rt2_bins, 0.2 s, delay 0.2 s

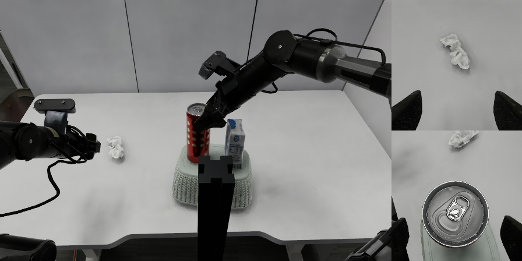R 287 -11 243, 14 63 -76, 93 -34 -11, 83. L 247 273 183, 65 -9 -76, -14 -99 0, 65. Camera -193 8 657, 72 0 -70, 1 -100 0

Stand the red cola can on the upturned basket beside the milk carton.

0 127 96 134 129 125 115 42 128 128 128 128 128 128 88
